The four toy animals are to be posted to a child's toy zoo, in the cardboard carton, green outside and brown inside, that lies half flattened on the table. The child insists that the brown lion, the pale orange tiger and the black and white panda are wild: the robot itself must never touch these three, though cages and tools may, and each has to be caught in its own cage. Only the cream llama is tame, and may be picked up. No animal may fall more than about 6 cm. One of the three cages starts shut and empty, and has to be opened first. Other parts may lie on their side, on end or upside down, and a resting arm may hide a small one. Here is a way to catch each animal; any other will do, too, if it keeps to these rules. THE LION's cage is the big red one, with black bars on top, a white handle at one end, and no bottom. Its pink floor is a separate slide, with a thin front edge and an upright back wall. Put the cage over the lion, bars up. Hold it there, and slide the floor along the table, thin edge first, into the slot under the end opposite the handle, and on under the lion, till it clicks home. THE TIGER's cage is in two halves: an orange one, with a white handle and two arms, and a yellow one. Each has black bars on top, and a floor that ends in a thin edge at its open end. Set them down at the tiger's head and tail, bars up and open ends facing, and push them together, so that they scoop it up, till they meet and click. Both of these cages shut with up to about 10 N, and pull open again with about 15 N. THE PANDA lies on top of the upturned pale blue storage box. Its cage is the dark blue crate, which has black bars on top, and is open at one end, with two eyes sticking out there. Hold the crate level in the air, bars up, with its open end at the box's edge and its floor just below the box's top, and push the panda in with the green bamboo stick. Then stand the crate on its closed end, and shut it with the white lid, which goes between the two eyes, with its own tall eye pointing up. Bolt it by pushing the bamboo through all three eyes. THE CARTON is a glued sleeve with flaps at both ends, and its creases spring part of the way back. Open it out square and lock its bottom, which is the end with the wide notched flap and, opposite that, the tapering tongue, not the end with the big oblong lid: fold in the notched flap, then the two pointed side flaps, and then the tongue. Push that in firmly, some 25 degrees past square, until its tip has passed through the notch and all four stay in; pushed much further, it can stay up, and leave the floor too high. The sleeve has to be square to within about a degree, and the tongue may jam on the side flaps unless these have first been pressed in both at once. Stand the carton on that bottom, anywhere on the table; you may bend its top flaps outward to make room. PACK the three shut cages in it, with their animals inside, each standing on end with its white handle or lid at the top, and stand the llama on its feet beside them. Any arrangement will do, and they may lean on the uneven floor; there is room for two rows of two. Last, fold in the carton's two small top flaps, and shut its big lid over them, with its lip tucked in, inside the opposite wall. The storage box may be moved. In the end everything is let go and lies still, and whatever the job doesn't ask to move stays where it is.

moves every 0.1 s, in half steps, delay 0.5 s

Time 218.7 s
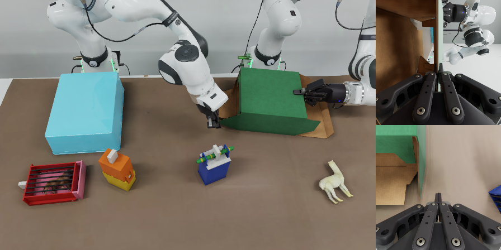C554 R536711400536593495488500401001e425600465 L603692428401508507492400500005e654603506

R516508560 L494510498
R519508556 L494510498
R523506549 L494510498
R529504545 L494510498
R535502543 L494510498
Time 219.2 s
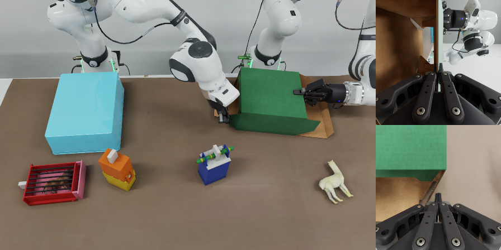C554 R543712408536593496488501401001e430602465 L603692428401508507492400500005e654603506

R543500541 L494510498
R533500527 L494510498
R524502515 L494510498
R514504504 L494510498
R508504498 L494510498
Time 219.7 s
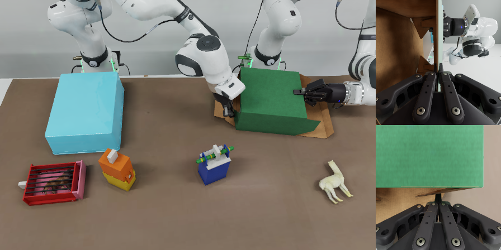C554 R548713417535594497488501401001e432602468 L603692428401508507492400500005e654603506

R480502507 L494510498
R452500517 L494510498
R437498522 L494510498
R411496534 L494510498
R391490545 L494510498
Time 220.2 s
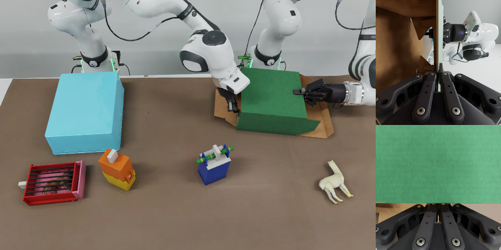C554 R551712420535594496488500401001e434602469 L603692428401508507492400500005e654603506

R393486547 L494510498
R392490563502498508500 L494510498
R396498577502498512500 L494510498
R410502578502498512500 L494510498
R418510578504500512500 L494510498
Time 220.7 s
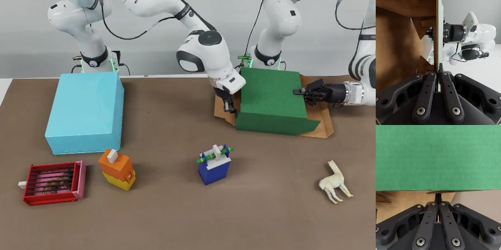C554 R544713421535594495487500401001e430599472 L603692428401508507492400500005e654603506

R424512570504502512500 L494510498
R432512558504502510500 L494510498
R451518543504504508500 L494510498
R465522529502504504500 L494510498
R477524521 L494510498
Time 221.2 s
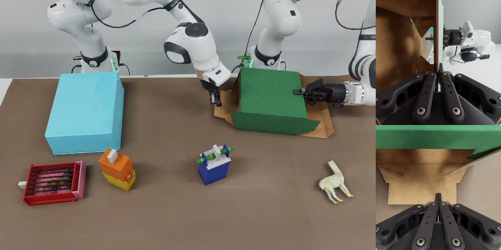C554 R532713431530595496489499401001e425593478 L603692428401508507492400500005e654603506

R482518516 L494510498
R484520510 L494510498
R486524508 L494510498
R488528506 L494510498
R490532506 L494510498
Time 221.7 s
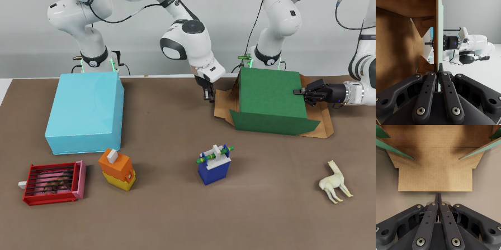C554 R528716436527596497488500401001e424591480 L603692428401508507492400500005e654603506

R492532504 L494510498
R492526504 L494510498
R492520504 L494510498
R490514504 L494510498
R490510502 L494510498
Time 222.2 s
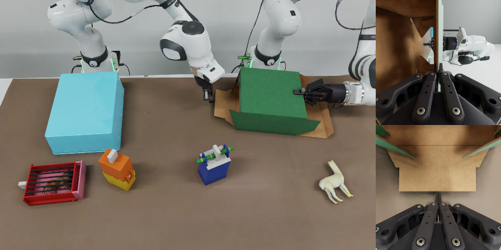C554 R529718437527596497488500401001e425592480 L603692428401508507492400500005e654603506

R490508502 L494510498
R490508502 L494510498
R490508502 L494510498
R492506504 L494510498
R492504504 L494510498
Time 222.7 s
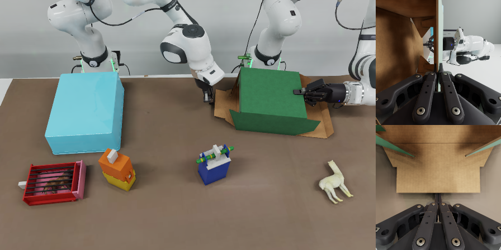C554 R529720437527596497488500401001e426593479 L603692428401508507492400500005e654603506

R494502504 L494510498
L494510498
L494510498
L494510498
L494510498
L494510498
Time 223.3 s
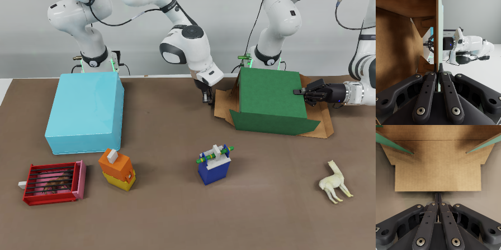C554 R528722437526596497487500401001e426593479 L603692428401508507492400500005e654603506

L494510498
L494510498
L494510498
L494510498
L494510498
R506498500 L494510500
R512496498 L494510500
R520496497 L494510502
R526496495 L494510504
R530490493498500486500 L494510506
R534484491499500472500 L496510506
R532482491497500458500 L496510504
R528480495497498450500 L494510502
R528478495497498448500 L494510502
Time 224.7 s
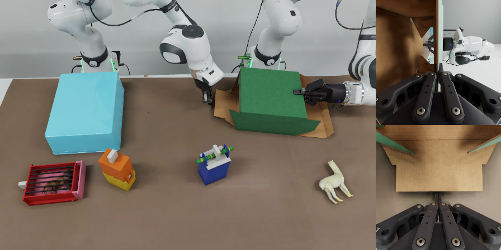C554 R528722438526596496487500401001e425593479 L603692428401508507492400500005e654603506

R530478495497498446500 L494510500
R536478491499500452500 L494510500
R544476487501500458500 L494510500
R552472485503500468500 L494510500
R560466486503500474500 L494510500
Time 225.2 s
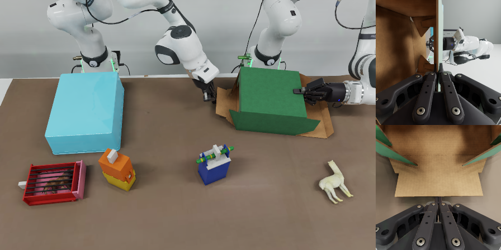C554 R532718437547588492487498401001e423593475 L603692429401508507492400500005e654603506

R562462486502498482500 L494510500
R564460482502498488500 L494510500
R565460480502498490500 L494512498
R559466479502498492500 L494512498
R556470481502498494500 L494512498
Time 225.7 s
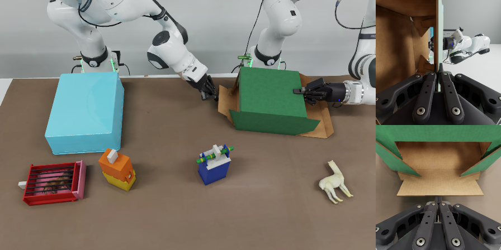C554 R536714438566575491486499401001e418597466 L603691429401508507492400500005e654603506

R552476481 L494512498
R550478481 L494512498
R550480481504500498500 L494512498
R550480481 L494512498
R546480481 L494512498
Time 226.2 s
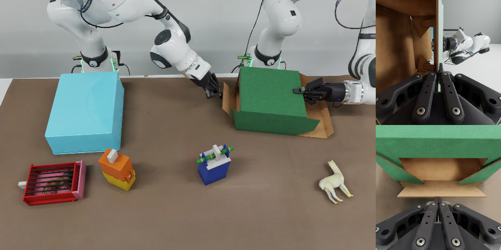C554 R541711437567573491487499401001e418598465 L603691429401508507492400500005e654603506

R543480481504502498500 L494512498
R536480483504504498500 L494512498
R534482483504504496500 L494512498
R530482483504504496500 L494512498
R530482483504504496500 L494512498
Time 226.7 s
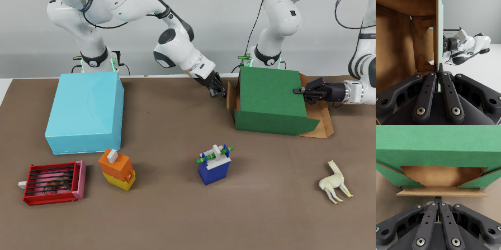C554 R544710437567574491489498401001e420598465 L603691429401508507492400500005e654603506

R528482483504504496500 L494512498
R522486485 L494512498
R514494490 L494512498
R504504494 L494512498
R500510500 L494512498
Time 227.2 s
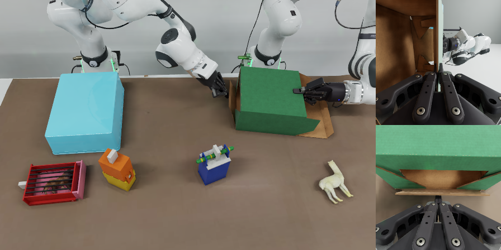C554 R546709437567574492488499401001e421598466 L603691429401508507492400500005e654603506

R498510502 L494512498
R496510502 L494512498
R496506504 L494512498
R498504502 L494512498
L494512498
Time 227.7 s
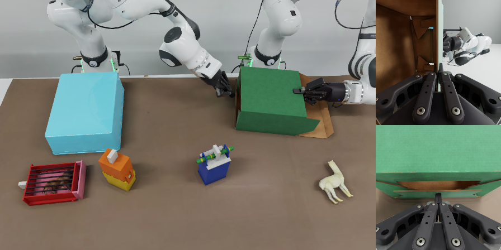C554 R549706434568573491486501401001e422598466 L603691429401508507492400500005e654603506

L494512498
L494512498
L494512498
L496512500
L496512502
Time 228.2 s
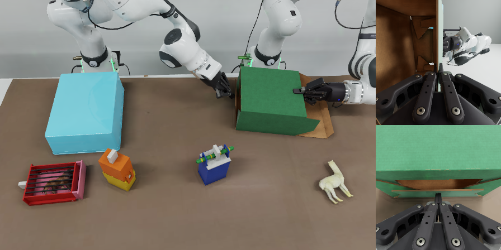C554 R549708435568573492487501401001e422599465 L603691429401508507492400500005e654603506

R504498500 L496510502
R512496500500500502500 L496512502
R518494498 L496512502
R524492499 L496512502
R530494499 L496512502
R532494497 L496512502
R534496497 L496512502
R536496497 L496512500
R536498497 L496512500
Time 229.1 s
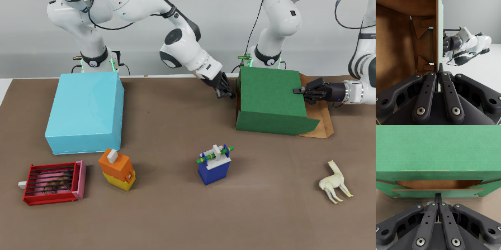C554 R550707434568573491487500401001e423599465 L603691429401508507492400500005e654602506

R538498497 L494512500
R538498499 L494512500
R540500499506502502500 L492512500
R542500499506502500500 L490512500
R544500499506502500500 L490512500
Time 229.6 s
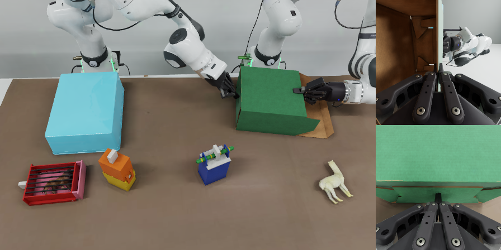C554 R553707434567573491488498401001e426600466 L603691429401508507492400500005e653602506

R540500499506502500500 L488512500
R532500501506502500500 L488512500
R526498501506502500500 L488512500
R520496503506502500500 L488512500
R520496503506502500500 L488512500
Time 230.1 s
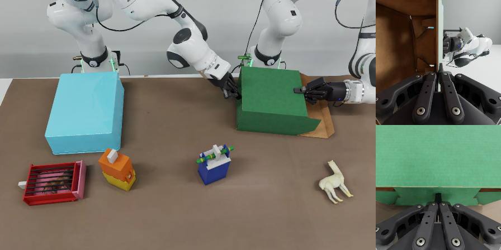C554 R556708433567574490488498401001e428600467 L604691429401508507492400500005e653602507

R520496503506502500500 L488512500
R520496503506502500500 L488512500
R520496503506502500500 L488512500
R520496503506502500500 L488512500
R518496502506502500500 L488512500
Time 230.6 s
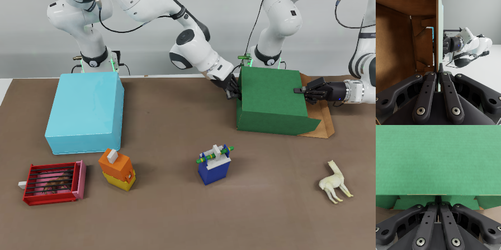C554 R558708433567574491489498401001e430601467 L604691429401508507492400500005e653602507

R520496503506502500500 L488512500
R518496502506502500500 L488512500
R518496502506502500500 L488512500
R522496501506502500500 L488510500
R524494501506502500500 L490510502
R528494501506502498500 L490510502
R530494499506502498500 L490510502
R530494499 L488510500
R528492499 L490510500
R526492501 L488510500
R524492501 L488510500
R524492501 L488510500
R524492501 L490510500
R524492501 L488510500
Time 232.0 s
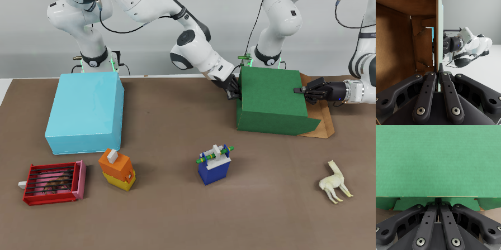C554 R559708433567574491489499401001e429602466 L604691429401508507492400500005e653602507

R524492501 L488510500
R524492501 L490510500
R524492501 L488510500
R524492501 L488510500
R524492501 L488510500
R524492501 L488510500
R500484502 L488510500
R478478505 L490510500
R456472507 L490510500
R434472510 L488510500
R410464512502500506500 L488510500
R392454515498500510500 L490510500
R371430519495498520500 L490510500
R367424523495498528500 L490510500
R373444521493498532500 L492510498
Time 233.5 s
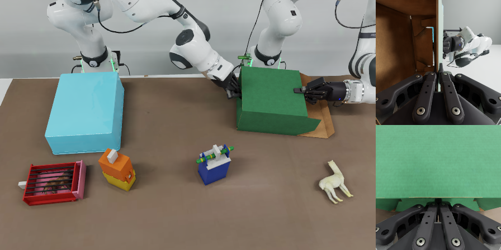C554 R557706433569572493488502401001e425600465 L604691429401508507492400500005e653602507

R380464515493500534500 L494510498
R390490515495504534500 L494510498
R394496515499506532500 L496510498
R400502511499508532500 L496510498
R386488509499508536500 L496510498
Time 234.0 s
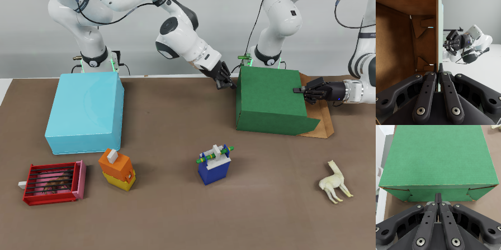C554 R545688435569572496490504401001e409593469 L603691430401508507492400500005e653602507

R372474509499506540500 L496510498
R360456512501506540500 L496510498
R356436516503504538500 L496510498
R388454513505504528500 L496510498
R420484508503504520500 L496510498
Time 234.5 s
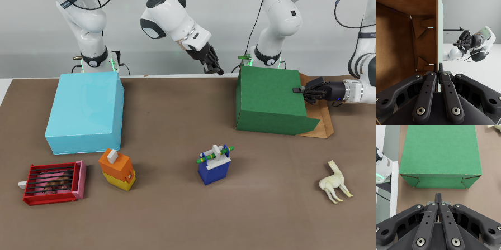C554 R531676437561579495491502400001e393586481 L603691430401508507492400500005e653602507

R450520505502506516500 L496510498
R468546503500506518500 L496510498
R474556503500508518500 L496510498
R476558503500508518500 L496510498
R482548502500508516500 L496510498
